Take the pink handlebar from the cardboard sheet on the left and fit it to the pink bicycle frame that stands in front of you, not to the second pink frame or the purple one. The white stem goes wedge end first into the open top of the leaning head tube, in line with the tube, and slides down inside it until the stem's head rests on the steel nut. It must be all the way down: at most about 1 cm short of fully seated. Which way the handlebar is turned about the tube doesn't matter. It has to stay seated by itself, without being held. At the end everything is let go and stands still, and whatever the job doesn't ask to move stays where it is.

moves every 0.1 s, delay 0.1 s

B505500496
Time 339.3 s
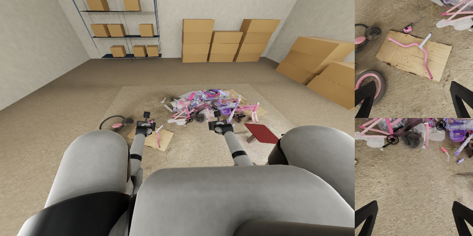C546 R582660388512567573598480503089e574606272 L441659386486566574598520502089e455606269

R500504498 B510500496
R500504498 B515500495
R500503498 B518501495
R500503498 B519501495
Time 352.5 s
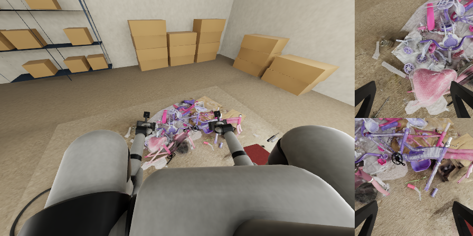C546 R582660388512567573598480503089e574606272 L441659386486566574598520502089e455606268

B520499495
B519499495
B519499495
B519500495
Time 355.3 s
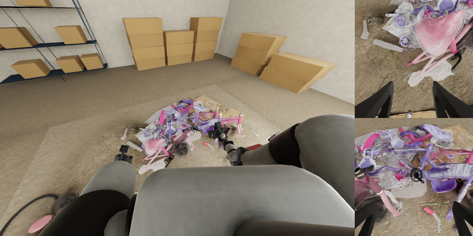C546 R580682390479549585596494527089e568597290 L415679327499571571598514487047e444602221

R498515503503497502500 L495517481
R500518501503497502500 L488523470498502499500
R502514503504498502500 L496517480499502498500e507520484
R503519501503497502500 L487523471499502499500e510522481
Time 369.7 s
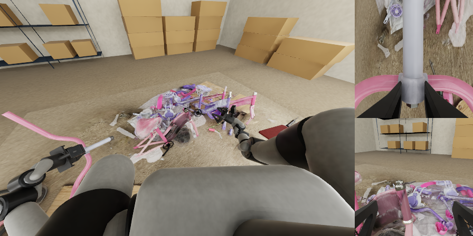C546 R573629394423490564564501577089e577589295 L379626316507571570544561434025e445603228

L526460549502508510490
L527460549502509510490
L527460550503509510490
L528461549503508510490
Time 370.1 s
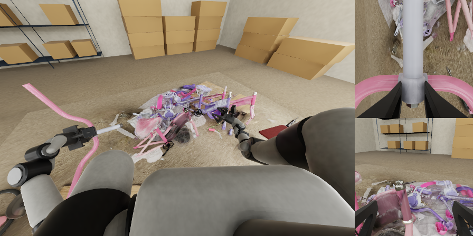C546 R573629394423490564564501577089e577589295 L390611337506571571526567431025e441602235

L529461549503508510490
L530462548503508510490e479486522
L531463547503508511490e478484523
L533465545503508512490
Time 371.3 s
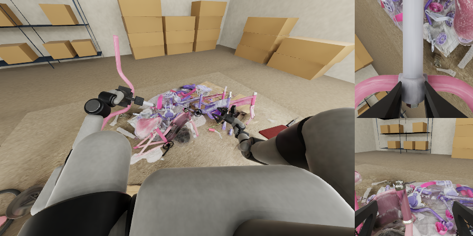C546 R573629394423490564564501577089e577589295 L434594383499569572470569434025e426589262

L551491533507508515490e503484532
L550493534508507514490e509486534
L552493533508507514490
L554492534508508514490
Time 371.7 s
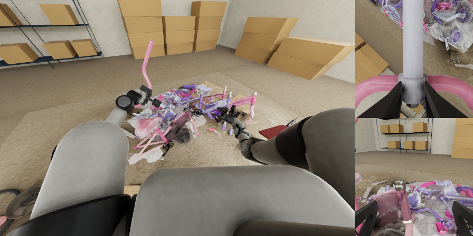C546 R573629394423490564564501577089e577589295 L454599395493566575447561441025e428585273

L558491534508508514490
L560490534509509514490
L563491534509509513490
L561491532508509512490
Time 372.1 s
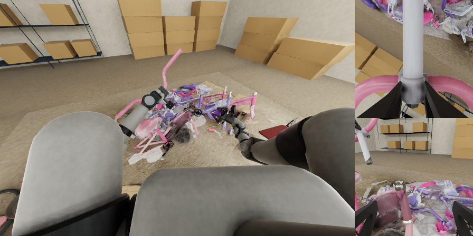C546 R573629394423490564564501577089e577589295 L475604406488561578428549451025e438583286

L559490530508508511490
L554486527508508510490
L550485524507507508490
L541484520506506506490
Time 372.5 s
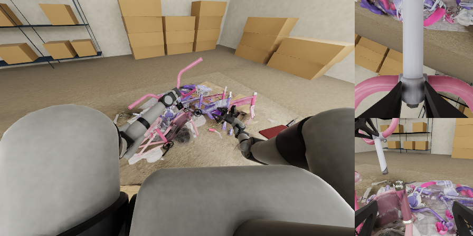C546 R573629394423490564564501577089e577589295 L493609416486556582416537460025e452581297

L536484516506505505490
L528483512506504503490
L523482509506503501490
L516481507505502500490
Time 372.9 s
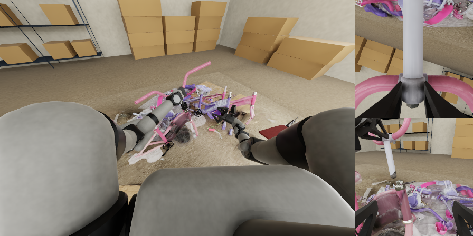C546 R573629394423490564564501577089e577589295 L501610420486554583412532465025e460578302

L513480505505501500490e503491505
L512480504505501500490
L510481504505501499490
L506483505504500499490
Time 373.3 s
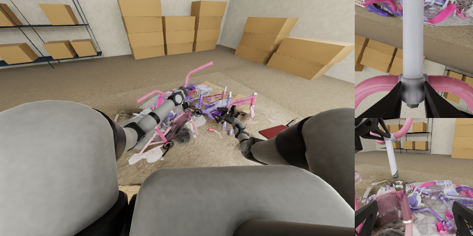C546 R573629394423490564564501577089e577589295 L503610421486553584411531466025e461576303

L506483504504500499490
L506484504504501499490
L506488503
L505493501
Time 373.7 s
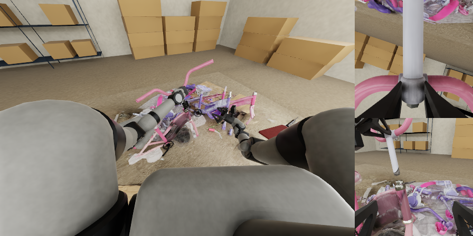C546 R573629394423490564564501577089e577589295 L504607422487551585411532467025e461576304

L503497500
L501498500
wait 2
L502501499
L503504498
L504507497499500501490
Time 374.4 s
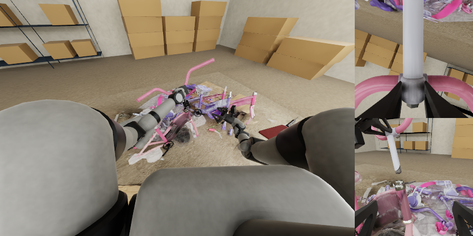C546 R573629394423490564564501577089e577589295 L504605422487549586411533468025e461576304

L505510496
L503513496
L501513496
L501514497
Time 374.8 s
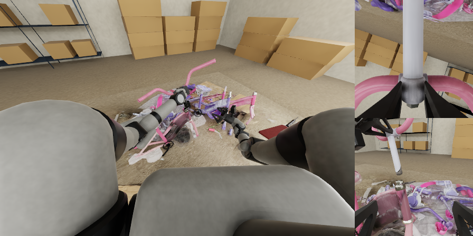C546 R573629394423490564564501577089e577589295 L506607422487549586411533468025e462576304

L503514497
L504513497e502497501
L504512497e501496501
L502510498
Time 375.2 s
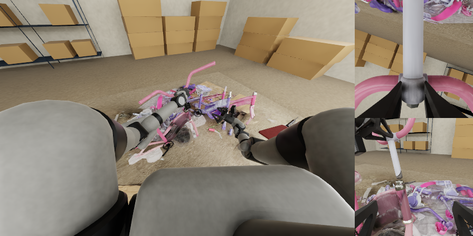C546 R573629394423490564564501577089e577589295 L507611421487549586411533467025e463576304

L501507500
R500502500 L503508499
R500505500 L504509499
R500508500 L505511498
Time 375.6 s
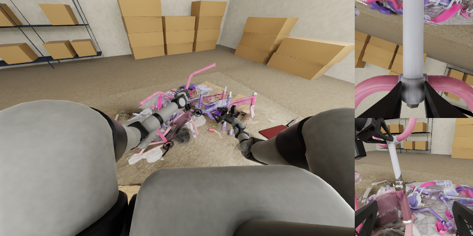C546 R573629394423490564564500577089e577589295 L507612421486550586411532467025e464576304

R500510500 L505513498
R500508500 L505513497
R500508500 L506515496
R500508500 L507517495497501500490
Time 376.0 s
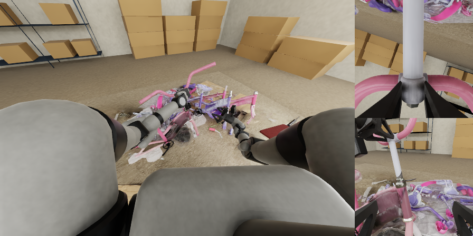C546 R573629394423490564564500577089e577589295 L508610422486548586411532467025e464576304

R500509500 L507517495
R500510500 L506516496
R500507500 L505514496
R500507500 L505513496
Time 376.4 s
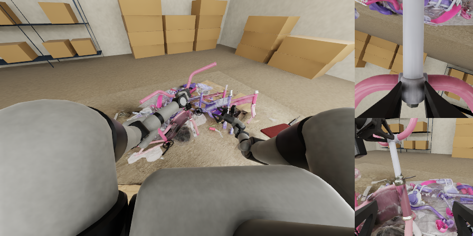C546 R573629394423490564564500577089e577589296 L509611421487549586411532468025e464575305

R500507500 L505513497e501504502
R500509500 L506516496e501505502
R500510500 L506518496
R500507500 L505513497
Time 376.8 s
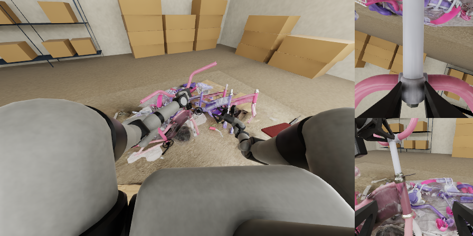C546 R573629394423490564564500577089e577588296 L510611421486549586411532467025e465574305

R500507499 L505512497
R500508499 L505512497
R500510500 L505513497
R500511500 L505514497
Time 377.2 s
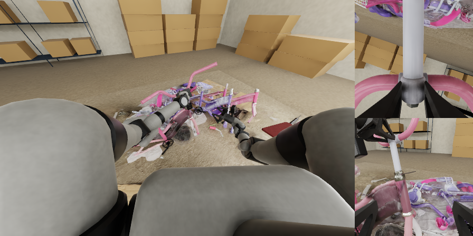C546 R573629394423490564564500577089e577588296 L511611421487549586411532467025e465574305

R500508500 L504511497
R500507500 L504510497
R500508500 L504511497
R500509500 L505512497
